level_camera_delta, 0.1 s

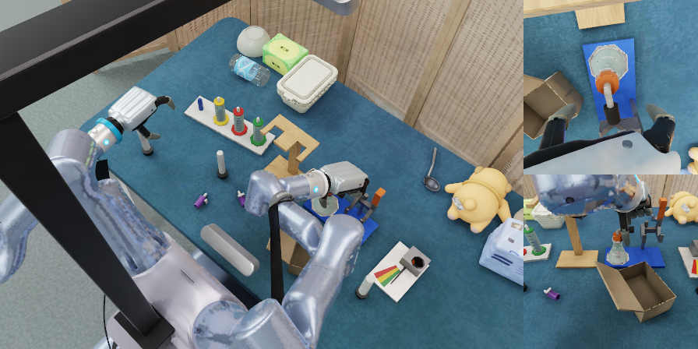R 196 1086 586, 7 99 -9, 77 0 64, 91, tips 5 47 132, 6 155 140, -7 87 84, -25 86 81, -44 91 80. L -246 996 745, 51 84 19, 44 -44 78, 71, tips -1 50 138, 0 140 146, 11 83 87, 29 84 82, 48 90 80. Camera 1196, 0 86 51, 100 0 0

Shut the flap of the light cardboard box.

R500488499500502501507t500500500i500499500r500500500 L500500500500500500509t500501500
